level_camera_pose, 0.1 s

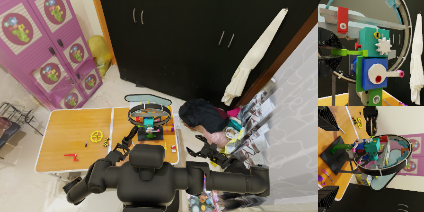R 241 1194 439, -73 26 63, 65 -1 76, 105. L -154 1256 565, 46 2 89, 0 100 -2, 14. Camera 1521, 2 85 52, 100 -2 0
R560798360427526563565499576105 L461814391546502589500600498014

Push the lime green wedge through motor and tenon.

L463814391546502589500600498000
